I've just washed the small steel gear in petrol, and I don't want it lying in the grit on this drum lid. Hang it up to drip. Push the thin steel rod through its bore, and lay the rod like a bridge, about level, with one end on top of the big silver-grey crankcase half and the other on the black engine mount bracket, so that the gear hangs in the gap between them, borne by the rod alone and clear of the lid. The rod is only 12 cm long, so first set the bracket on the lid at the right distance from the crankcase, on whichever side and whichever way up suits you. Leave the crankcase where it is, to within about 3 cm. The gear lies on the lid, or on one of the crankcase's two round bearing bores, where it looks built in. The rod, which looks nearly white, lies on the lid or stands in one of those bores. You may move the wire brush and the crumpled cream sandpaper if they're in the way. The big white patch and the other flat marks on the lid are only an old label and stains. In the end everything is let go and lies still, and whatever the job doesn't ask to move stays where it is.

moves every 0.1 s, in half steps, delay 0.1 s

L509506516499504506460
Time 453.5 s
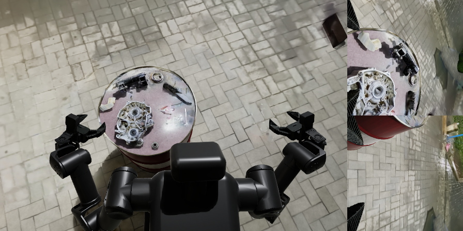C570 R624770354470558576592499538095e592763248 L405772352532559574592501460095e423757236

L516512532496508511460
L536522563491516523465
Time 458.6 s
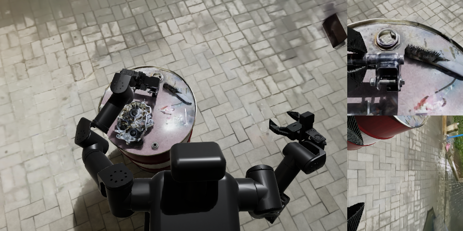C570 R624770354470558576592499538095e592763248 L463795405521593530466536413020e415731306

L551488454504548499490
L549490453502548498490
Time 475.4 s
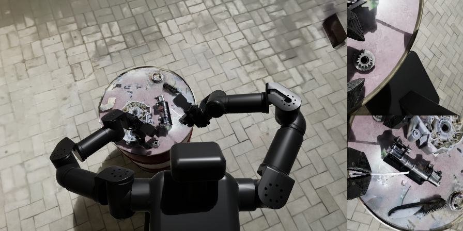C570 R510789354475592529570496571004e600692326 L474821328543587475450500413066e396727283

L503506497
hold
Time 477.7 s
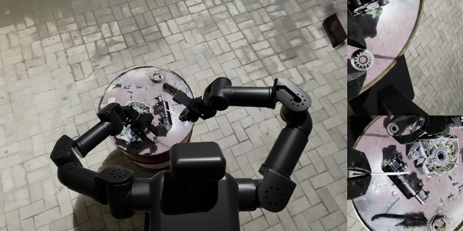C570 R507776354462591517542500591003e601682325 L475807334560570461473472408041e399728288

R475486519 L508452557452460484490
R482498508 L508452557452460484490
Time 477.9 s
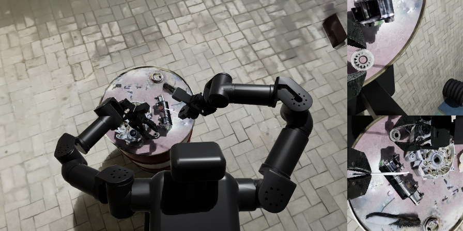C570 R505775356462591518542500591003e600682325 L475804337567562459481460410041e401729291

R493500503 L508452557452460484490e535522528
L507450555452460484490e533518527
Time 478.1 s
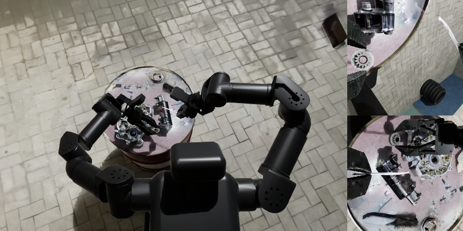C570 R504775356462591518542500591003e599682326 L476799342576551459491445417041e404731294

L511450553451458481490
L507450555451458481490
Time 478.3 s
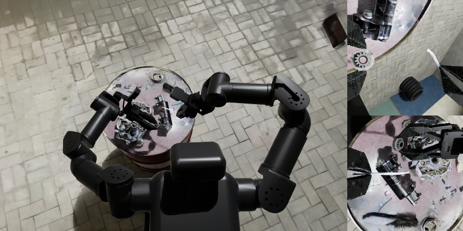C570 R504775356462591518542500591003e599682326 L477795347585538463500431428041e407733296

L506448557451460481490
L507448555452460484490
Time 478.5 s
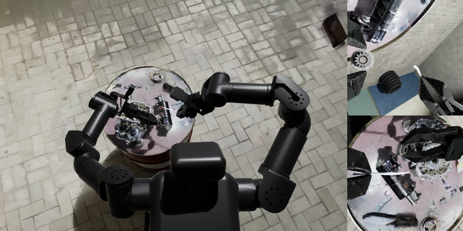C570 R504775356462591518542500591003e599682326 L477790352592526470505418443041e410733299

L509448555452460484490
L507448555453460482490
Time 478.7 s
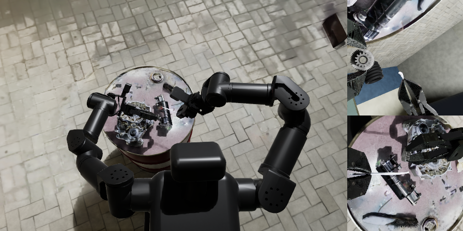C570 R504775356462591518542500591003e599682326 L478786357597517480507409460041e412734300

L507448555453460482490
L504454548457464483490
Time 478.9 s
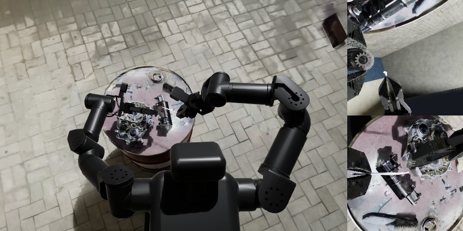C570 R504775356462591518542500591003e599682326 L479781362599508492506403478041e413734301

L503460542462468486490
L502470529474478488490
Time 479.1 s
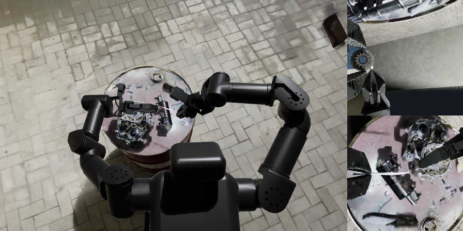C570 R504775356462591518542500591003e599682326 L479778366600504503504400494041e414735301

L500476520486486491490
L501486513493492494490
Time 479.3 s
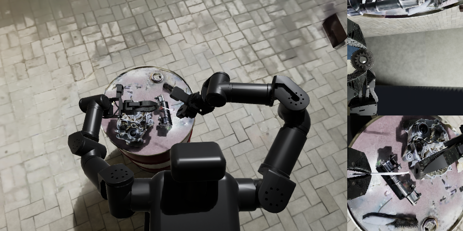C570 R504775356462591518542500591003e599682326 L479776368600502508502400500041e414735301

L501490506
L502492502
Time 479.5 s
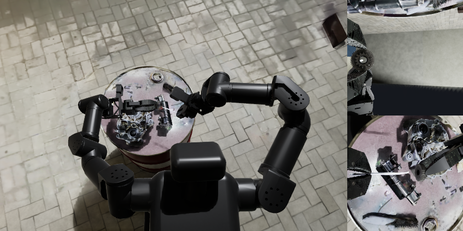C570 R504775356462591518542500591003e599682326 L479776368600501509501400501041e414736301

L502492502
L502492502
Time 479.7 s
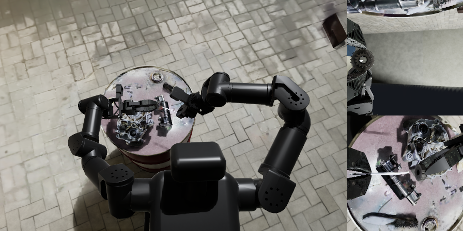C570 R504775356462591518542500591003e599682326 L479776368600501509501400501041e414736301

L501492504
L502492502
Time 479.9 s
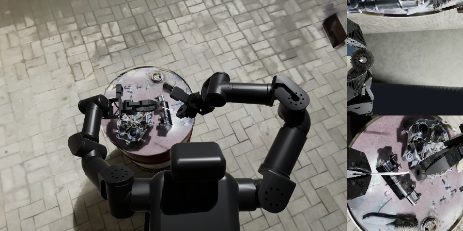C570 R504775356462591518542500591003e599682326 L479775368600500509500400501041e414736301

L502496502
hold
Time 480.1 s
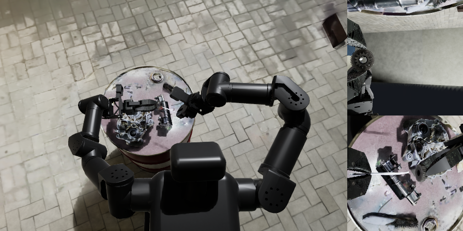C570 R504775356462591518542500591003e599682326 L479775368600500509500400501041e414736301

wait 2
R495496505498498498497
R492492510499496496497
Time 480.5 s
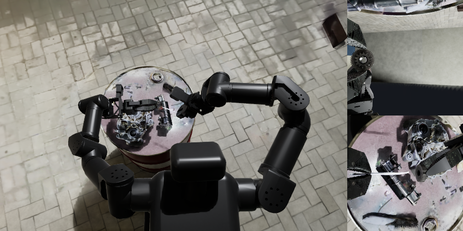C570 R504775356463592516541501591003e597681327 L479775368600500509500400500041e414736301

R483490515
R477492513
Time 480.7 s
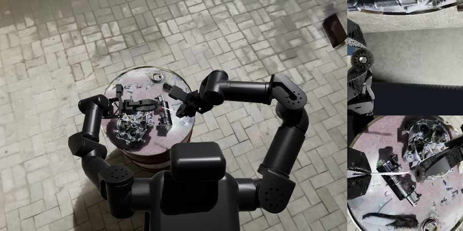C570 R502774358464592516541500591003e595681327 L479775368600500509500400500041e414736301

R479496510
R484498509
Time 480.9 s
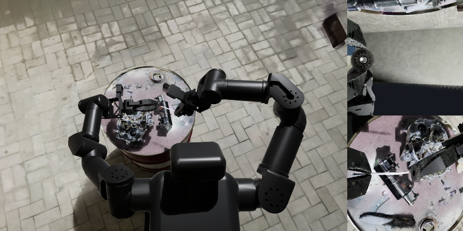C570 R501774358464592516540500591003e594680328 L479775368600500509500400500041e414736301

R486498507
R484498507
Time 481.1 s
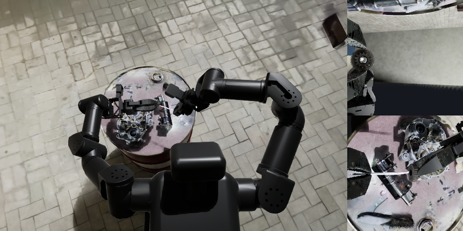C570 R500774359464592516540500591003e592680328 L479775368600500509500400500041e414736301

R489498504
R494498501
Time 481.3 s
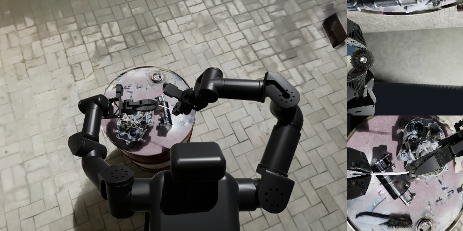C570 R498774360464592516540500591003e591680329 L479775368600500509500400500041e414736301

hold
hold
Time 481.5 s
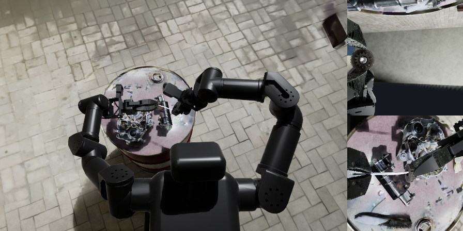C570 R498774360464592516540500592003e591680329 L479775368600500509500400500041e414736301

hold
R495496503 L507498495
R493496505 L516498491
R489498506 L524500485
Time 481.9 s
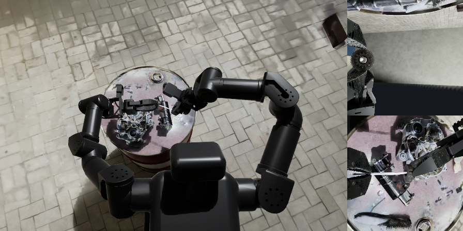C570 R498774360464592516540500591003e590680329 L481774368600500510500400500041e414737300

R487500503 L528502483
R487500503 L530500484
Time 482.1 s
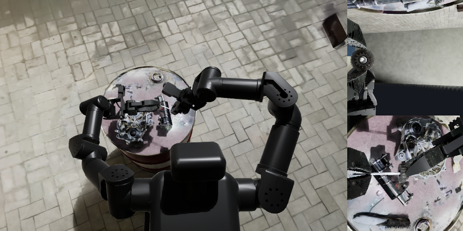C570 R496774360464592516540500591003e589680329 L484775367600500510500400500041e414738298

R487502503 L528500483e491504486
R489500504 L524504485e488498489
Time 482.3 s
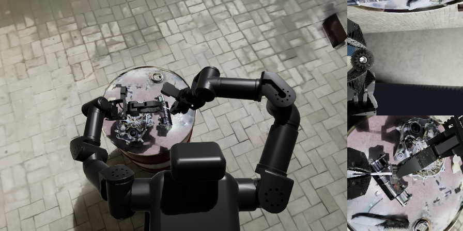C570 R495774361464592517540499591003e588680330 L488774366599499510499400500041e413739296

R490500500 L515514485
R496500501 L508508490500502502526
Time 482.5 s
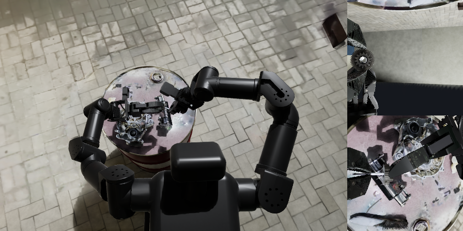C570 R494774361464592516540500591003e587680330 L489775364600500510500400500041e413739296

L503504495500502500526
L501500496500500500524
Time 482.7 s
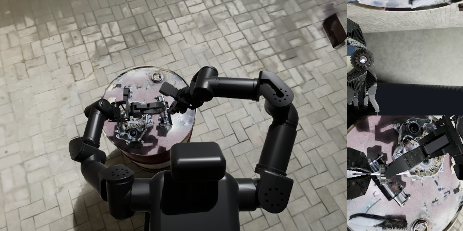C570 R494774361464592516540500592003e587680330 L489775364600499509499400500055e413739296

L500502498500500502511
L484502497
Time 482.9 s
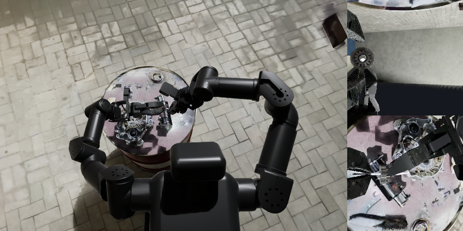C570 R494774361464592516540500592003e587681330 L489775364600500509500400500065e413739295

L470504496e481480502
L444502496e473470502
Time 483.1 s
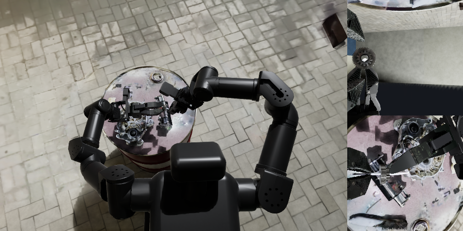C570 R494774361464592516540500592003e587681330 L487775364600499509499400500065e411738296

L424506492
R494506507506492501497 L420504493
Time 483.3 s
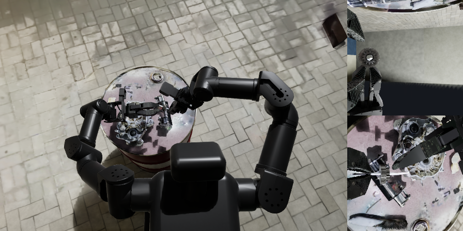C570 R494774362463591517539499592003e587681330 L477775362600499509499400500065e408734296

R487512512510486500497 L426502494
R481526512515476497497 L446502495
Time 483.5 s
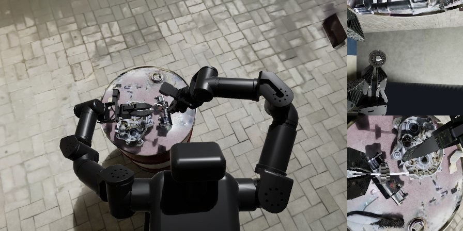C570 R493775363462591519536496593003e586681330 L471775362600499509499400500065e407733296

R474538517519466496497 L464502496
R470550518521464498497 L484500497
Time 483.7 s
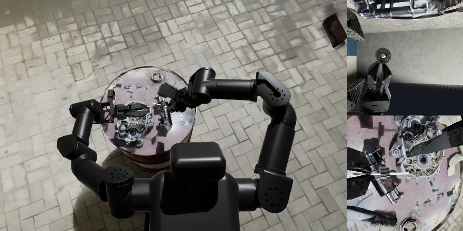C570 R490778366461590521524488596003e584682331 L468775361600500509500400500065e406731296

R470558518522464501497 L494502501
R472570518522464501497
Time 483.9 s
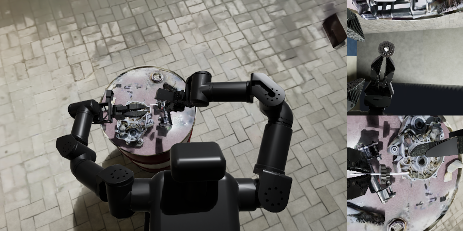C570 R487783369457587524511479597003e582685331 L467775361600500509500400500065e405731296

R473576519520466500497
R481570512516474501497e491554502
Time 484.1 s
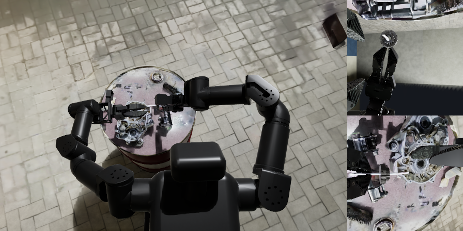C570 R483789372453585526499471596003e581689332 L467775361600500509500400500065e405731296

R486560509512480503497e498552500
R492548500503490503497
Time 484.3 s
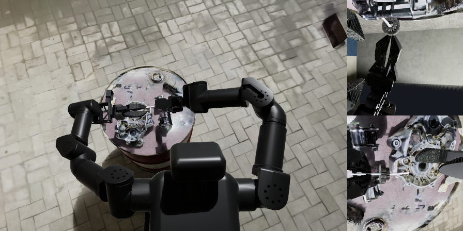C570 R481795373450583526491466593003e580693332 L467775361600500509500400500065e405731296

R500540498 Le495490503
R499522496 Le495490503
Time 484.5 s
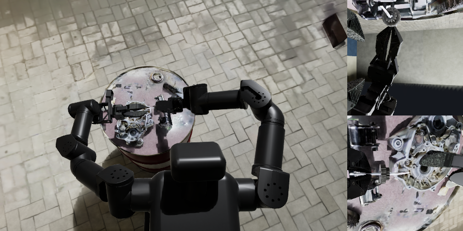C570 R482799373450583526491465593003e580696332 L467775362600499509499400500065e405730296

R498508498 L497504497
hold
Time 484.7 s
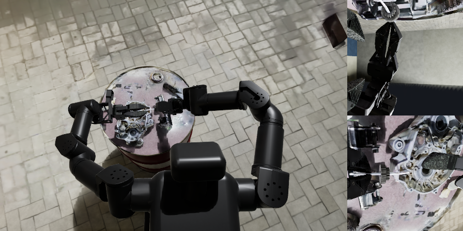C570 R482800373450583525491466594003e579697332 L467775362600501509501400500065e405730296

hold
hold
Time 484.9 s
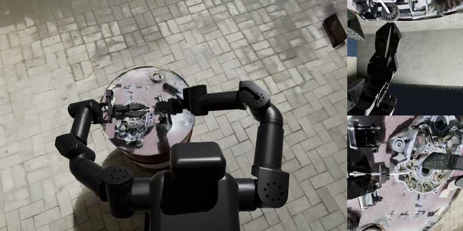C570 R482800373450583525491466593003e579697332 L467775361600500509500400500065e405730296

hold
hold
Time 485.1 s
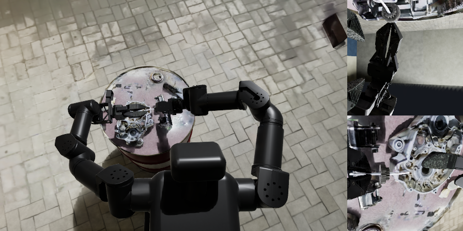C570 R482800373450583525491466593003e579697332 L467775361600500509500400500065e405730296

hold
hold
